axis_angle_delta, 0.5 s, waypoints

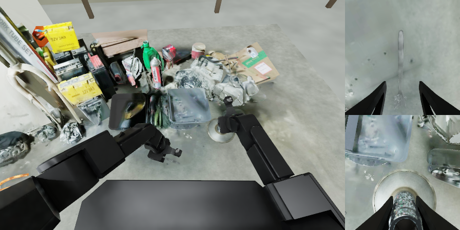R 552 -197 180, 49 10 -87, 21 -98 1, 34. L 442 71 57, -8 -19 -98, -94 33 1, 49. Base. Camera 218 24 780, 53 1 -85, 1 -100 0

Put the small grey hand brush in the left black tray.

right position: 0.0 0.0 0.0; rotation: -0.80 -0.53 0.29 0.1; gripper: 0.0
left position: 0.6 0.1 -4.4; rotation: -0.49 0.36 -0.80 0.8; gripper: 4.9
base: 0.0 0.0 0.0
